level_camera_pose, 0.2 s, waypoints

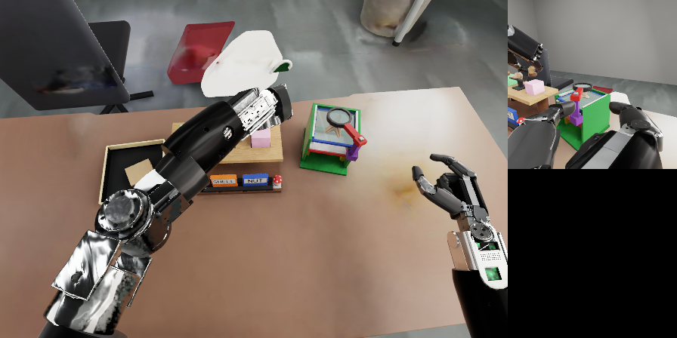R 351 462 253, -52 0 85, 85 0 52, 43, tips 15 17 150, 1 80 147, -6 34 78, -21 38 75, -39 42 75. L 20 485 385, -27 82 51, 88 -1 47, 21, tips -46 22 139, -33 67 135, -20 31 71, -5 35 68, 12 40 69. Camera 667, 0 89 46, 100 0 0
R588616313448500585585500552043t500500500i500500500m500500500r500500500l500500500 L505621346473582551588499547021t500500500i500500500m500500500r500500500l500500500

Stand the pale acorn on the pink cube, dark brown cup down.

R588616313448500585585500552050t500501500i500499500 L505624346473582551588500547000
